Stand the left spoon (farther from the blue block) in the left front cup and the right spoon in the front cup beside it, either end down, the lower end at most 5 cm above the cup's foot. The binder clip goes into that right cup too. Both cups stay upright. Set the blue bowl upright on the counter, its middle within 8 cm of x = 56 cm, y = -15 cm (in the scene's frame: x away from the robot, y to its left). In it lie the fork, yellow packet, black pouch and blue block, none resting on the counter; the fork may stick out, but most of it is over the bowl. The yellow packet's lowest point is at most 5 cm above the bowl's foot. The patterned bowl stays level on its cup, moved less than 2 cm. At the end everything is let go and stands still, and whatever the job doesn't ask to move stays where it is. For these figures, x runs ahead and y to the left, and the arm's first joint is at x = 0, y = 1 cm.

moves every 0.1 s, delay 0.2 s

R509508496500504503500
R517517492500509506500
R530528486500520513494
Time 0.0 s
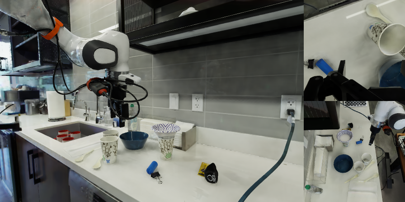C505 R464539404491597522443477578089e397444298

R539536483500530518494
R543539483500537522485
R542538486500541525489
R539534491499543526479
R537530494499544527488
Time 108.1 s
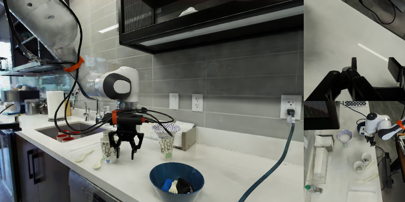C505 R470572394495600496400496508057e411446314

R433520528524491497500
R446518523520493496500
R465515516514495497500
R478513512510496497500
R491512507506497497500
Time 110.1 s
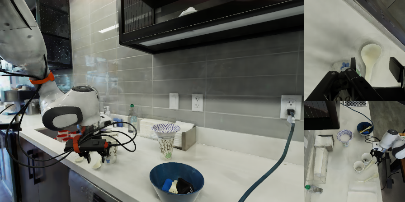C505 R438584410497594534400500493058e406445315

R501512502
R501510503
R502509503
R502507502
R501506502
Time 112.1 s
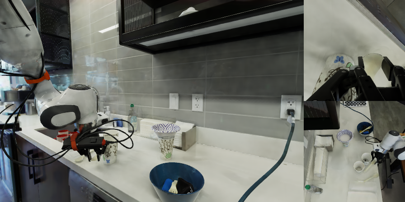C505 R434581412498594535400501491036e405445313

R496497487
R497498489498502501490
R497498490
R497497492
R497496495
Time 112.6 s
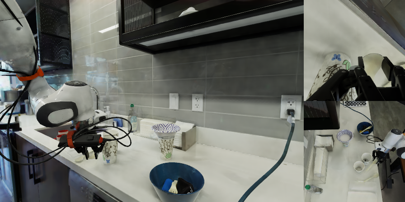C505 R433579410498594535400500492036e403444308

R498497497
R499498499
hold
hold
R501502501
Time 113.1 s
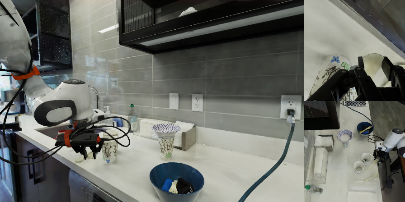C505 R432578408497594534400500493036e402444305

R501502501
R501502501
R501502501
R501502501
R501502501
R501502501
R501501502
R501501502
R501500502
R501499502
R501499503
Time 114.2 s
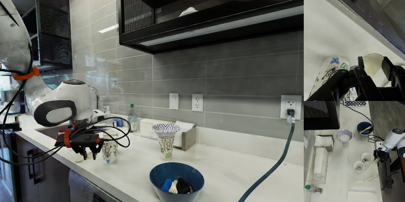C505 R432578408497594534400499493036e402444305

R501499503
R501499502
hold
hold
hold
hold
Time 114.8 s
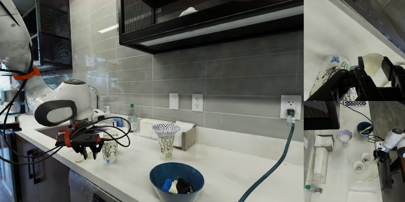C505 R432578408497594534400500493036e401444305

R497488498499499499490
R493475496498498498490
R497449494494493495490
R502427492491490492490
R515414495485483486490
R525412498479477480490
R529424504475473476490
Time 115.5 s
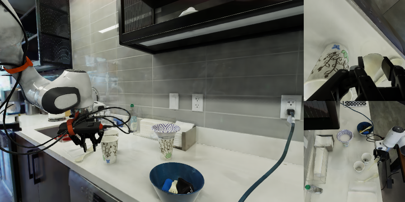C505 R432566409499596528402504483036e397444299

R529438511472471475490
R526454517470469475490
R525463521469468475490
R524470524469467476490
R524472525469467476490
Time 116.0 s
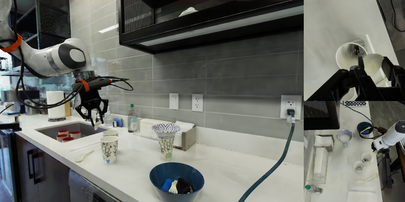C505 R442539411524597503419522446036e392445297

R524473526469467476490
R524474526469467476490
R521478524471469478490
R518483522473472480490
R509498516480480485490
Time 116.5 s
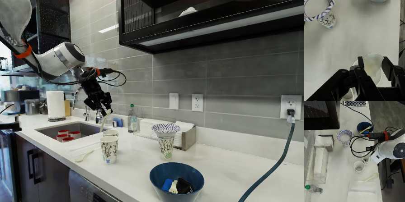C505 R452530418557581486457515411036e398445312

R502512512486487489490
R495533507491493492490
R491548504494496493490
R489551501497499493490
R488549500499500494490
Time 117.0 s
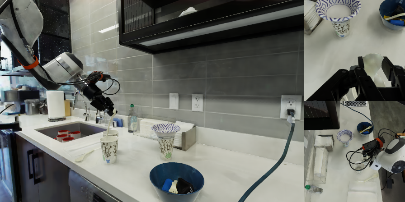C505 R456533424573567485479501402036e402446322

R490537500501500495490
R491526500501500496490
R492516499502500496490
R492510498502500497490
R493505498502500497490
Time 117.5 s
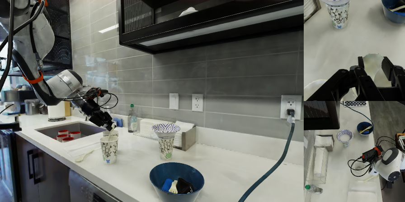C505 R454550424575563483480497402036e407449330

R494501498502500497490
R495499498503500497490
R495498498502500497490
R495498498502500498490
R494498498502500498490
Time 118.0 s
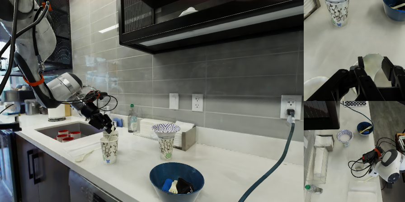C505 R454552424576563483480498402036e407450332

R495498498
R497497497
R499497497
R501496497
R501496497
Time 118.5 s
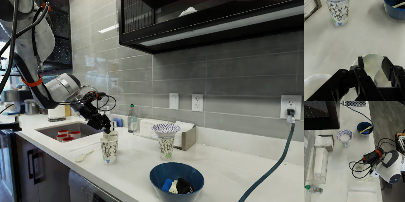C505 R452553424577562484480500402036e407450332

R501496498
R501498498
hold
hold
hold
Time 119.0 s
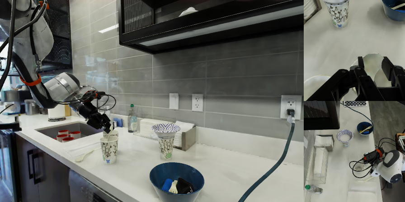C505 R452552424577561484480500402036e406449331

hold
R500501501500500500514
R500501501500500500513
R500501501500500500513
R500501501500500500506
hold
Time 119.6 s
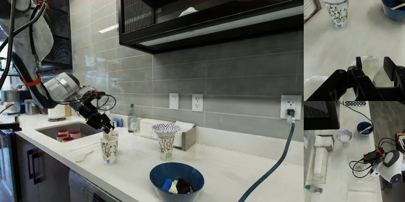C505 R452552423577561484480500402045e406449331

hold
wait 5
R494491502
R487482503
R478482506506508504500
R470484508513515507500
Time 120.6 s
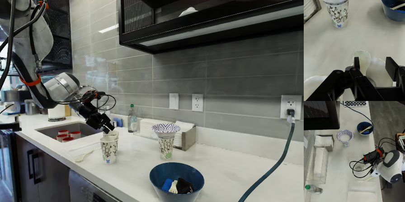C505 R452551423578561484480500402048e406449331

R465496509521524512500
R463507510526529514500
R463517510528533516494
R463523513530534516494
R465526515531534517493
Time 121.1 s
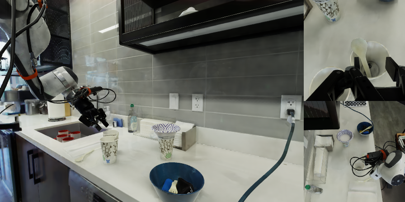C505 R442550426568571481458516411047e405449330

R468528516532535517500
R470529514532535517495
R471530511531535517500
R470530509531535516500
R470528508531535516500
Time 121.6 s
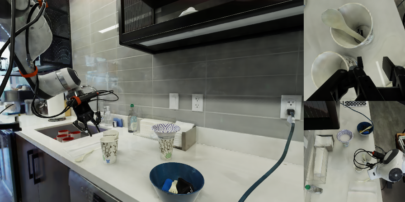C505 R429560431545589488422532446037e406449330

R470529507531535515500
R470530507531534515500
R474529505527530513500
R479529504523526511500
R487524504516518507500
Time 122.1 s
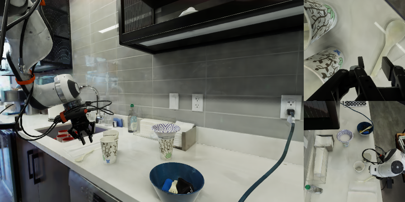C505 R418572437527596506404528491036e406449329

R492521505511512506500
R496516506507507504500
R498513506505504503500
R499507506504503502500
R499503505503502501500
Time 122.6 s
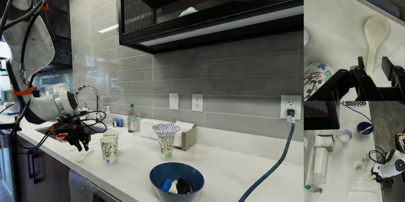C505 R412582437521596520403517518036e408449331

R499500504
R499498504
R499498504
R500498504
R500498504
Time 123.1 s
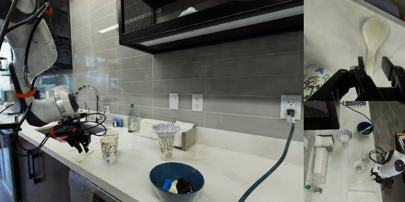C505 R412584438521596520403516520036e409450333

R500499502
hold
hold
hold
hold
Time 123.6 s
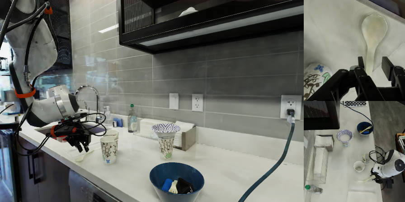C505 R412583438520595522404516521036e409450333

R502504501
R503509501
R502511502
R501513502
R499511503
R499510503
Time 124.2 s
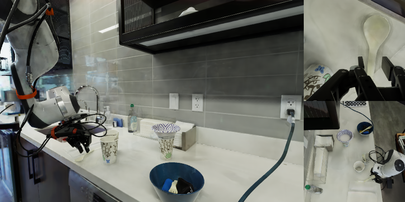C505 R412585438521595522404516521036e409451334

R499508504
R500507504
R500507505500500501490
R500506505500500501490
R500506505500500500467
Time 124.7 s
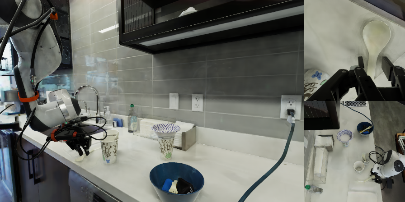C505 R412588438521595522404516521035e410452336

R500505504500500500475
R499506504499501500476
R500505503499501501486
R500496503499500501487
R500486502499500500487
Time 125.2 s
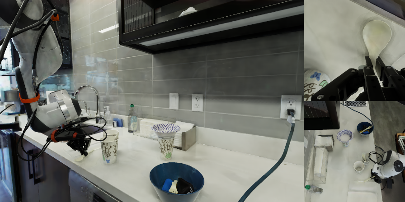C505 R412589438521595523404516521013e411452336

R500475502499500500487
R500465500
R501461497
R503462494
R504473492497499499490
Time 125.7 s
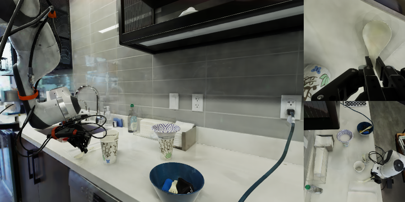C505 R411584440519595524404514523013e409451334

R504485490497499499490
R503494490497498499490
R503499490497498499490
R503499490497498500490
R503498492497498500490
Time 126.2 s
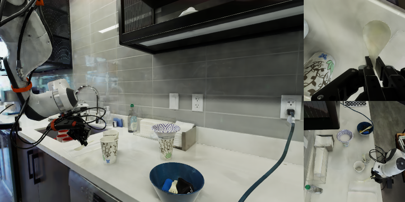C505 R412576441520595524404515523013e406448329

R502497493497499499490
R501497495
R500498497
hold
hold
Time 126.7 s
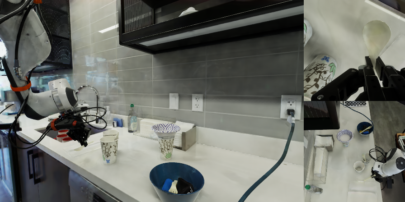C505 R412576439521595522404516522013e406448328

hold
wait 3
R502489501499498500490
R505478501498497500490
R519458501494491498490
R531441502490486496490
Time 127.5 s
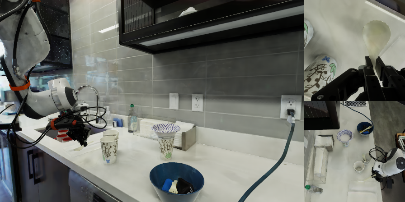C505 R412575438520596521403516521013e405448327

R544432504483477493490
R551431506479470492490
R551440510475466492490
R550452513473464493490
R547465517472464493490
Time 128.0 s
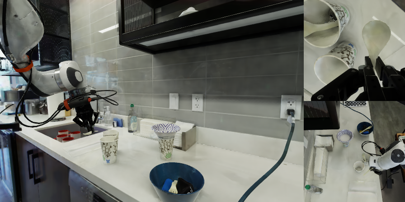C505 R425555436524597508403525493013e402446321

R547476521471463492490
R547485524471463491490
R546490526471463491490
R542496529471464491490
R540498530471464491490
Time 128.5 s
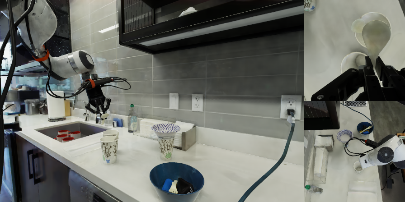C505 R441540436535593487422522442013e407448328

R533503530475469491490
R528507529479473492490
R514520527485483492490
R502531525490490491490
R491544525493495490490
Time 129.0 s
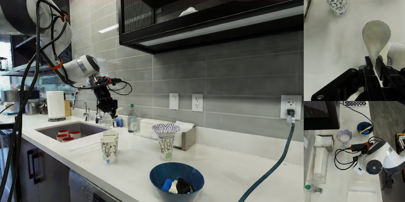C505 R453539441552582476454503411013e413455341

R484553525495498488490
R485550523497500488490
R488545522499501488490
R494533520500502490490
R498524518501502491490
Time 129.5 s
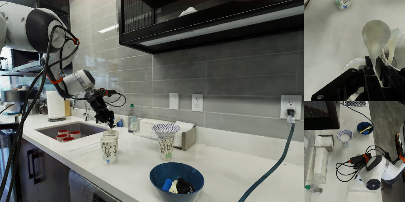C505 R448554445561574471461496408013e414461352

R501517515502502493490
R501513512503502493490
R502509511503502494490
R503506511503502494490
R504504511503502495490
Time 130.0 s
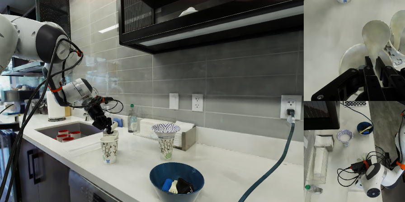C505 R446562446564570469461495408013e413466358

R504504512503502495490
R504504512503502495490
R504504512503501495490
R503505510503501496490
R501504507502501498490
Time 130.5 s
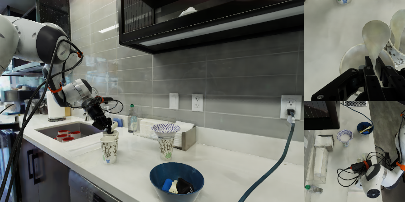C505 R446562447565569469460497408013e413467358

R501502504
R501500502
R501498500
R500498499
R500499498
